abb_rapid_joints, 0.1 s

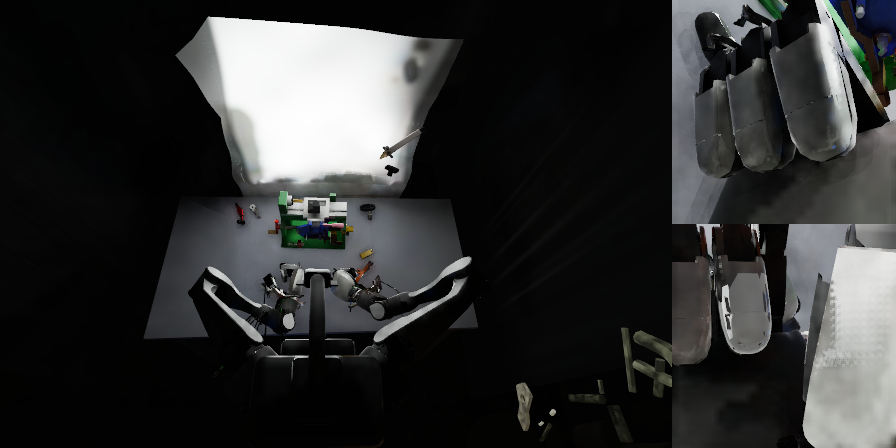R joints -60 -53 24 -148 -43 20, 293 -119 77, 16 -9 -98, -52 -85 0, 31, tips 39 103 69, 43 45 75, 26 76 4, 40 74 -8, 53 73 -26. L joints 61 -91 51 130 82 20, 350 181 34, 38 59 -71, 79 -61 -9, 88, tips 30 -132 73, 32 -18 78, 20 -73 12, 33 -72 -2, 47 -71 -16. Camera -172 -18 1301, 51 -3 -86, -1 -100 2
T_ROB_R: MoveAbsJ [-60.4,-53.5,24.4,-147.6,-42.8,19.9], vmax, fine, tool0;
T_ROB_R: g_MoveTo 31.5;
T_ROB_R: Set_thumb [39.0,102.5,69.1];
T_ROB_R: Set_index [42.7,44.6,74.7];
T_ROB_R: Set_middle [26.1,75.7,4.2];
T_ROB_R: Set_ring [39.7,73.7,-8.3];
T_ROB_R: Set_little [53.0,73.2,-26.0];
T_ROB_L: MoveAbsJ [61.3,-91.3,50.8,130.4,82.0,20.3], vmax, fine, tool0;
T_ROB_L: g_MoveTo 88.2;
T_ROB_L: Set_thumb [30.3,-132.4,73.2];
T_ROB_L: Set_index [31.7,-18.1,77.7];
T_ROB_L: Set_middle [19.9,-72.7,11.9];
T_ROB_L: Set_ring [33.3,-71.8,-2.0];
T_ROB_L: Set_little [47.3,-71.2,-15.5];

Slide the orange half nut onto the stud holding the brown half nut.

T_ROB_R: MoveAbsJ [-61.8,-55.5,25.5,-148.3,-44.8,19.9], vmax, fine, tool0;
T_ROB_R: g_MoveTo 28.2;
T_ROB_R: Set_thumb [39.0,102.8,69.2];
T_ROB_R: Set_index [42.7,43.8,74.9];
T_ROB_R: Set_middle [26.0,75.7,4.2];
T_ROB_L: g_MoveTo 94.0;
T_ROB_L: Set_thumb [30.4,-131.9,73.3];
T_ROB_L: Set_index [31.8,-18.6,77.7];
